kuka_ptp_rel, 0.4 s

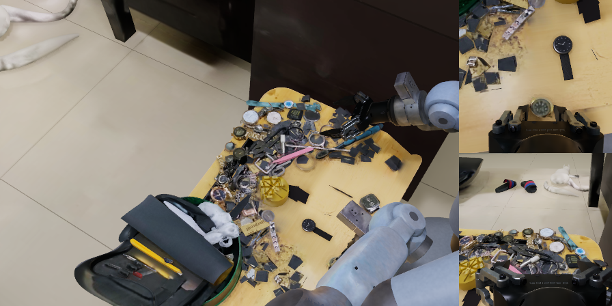R joints -88 81 29 115 6 -30 -6, 423 -187 132, 81 16 -57, 17 -98 -4, 103. L joints 11 -52 84 -115 -109 -5 -67, 234 85 15, 25 -4 -97, -16 -99 0, 40. Camera 181 600 1149, 31 -46 -83, -83 -56 0

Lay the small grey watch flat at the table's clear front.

L: PTP_REL {A1 -0.24, A2 -0.07, A3 0.24, A4 -0.04, A5 -0.10, A6 0.11, A7 0.06}
L: GRIP(57.7)
